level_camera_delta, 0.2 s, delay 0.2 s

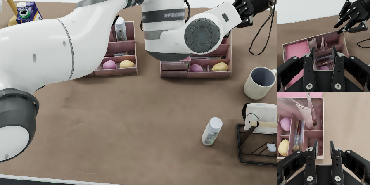R 294 742 722, -64 77 2, 3 -1 100, 30. L 189 648 611, 23 67 70, 95 0 -31, 42. Camera 863, -3 86 50, 100 4 0

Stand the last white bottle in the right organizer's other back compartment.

R501466497498505495501 L462508427499500501508
